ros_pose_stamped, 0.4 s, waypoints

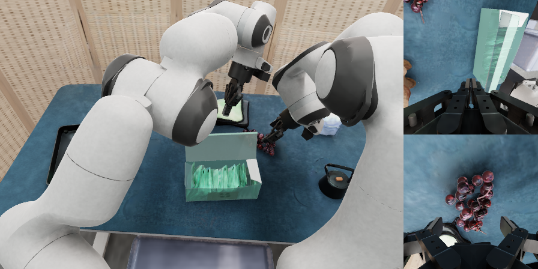R 559 -232 78, 21 42 -88, -89 45 0, 85. L 531 -61 209, -46 26 -85, -89 -19 43, 1. Camera -129 15 832, 66 0 -75, 4 -100 3
right_pose: {position: {x: 0.5592, y: -0.2320, z: 0.0782}, orientation: {x: -0.509, y: 0.826, z: 0.127, w: 0.206}}
right_gripper: {position: 0.0846}
left_pose: {position: {x: 0.5308, y: -0.0611, z: 0.2085}, orientation: {x: 0.721, y: -0.635, z: -0.271, w: 0.057}}
left_gripper: {position: 0.0014}

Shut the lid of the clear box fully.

right_pose: {position: {x: 0.5592, y: -0.2319, z: 0.0780}, orientation: {x: -0.509, y: 0.826, z: 0.128, w: 0.206}}
right_gripper: {position: 0.0850}
left_pose: {position: {x: 0.5128, y: -0.0589, z: 0.1995}, orientation: {x: 0.732, y: -0.658, z: -0.177, w: 0.034}}
left_gripper: {position: 0.0000}
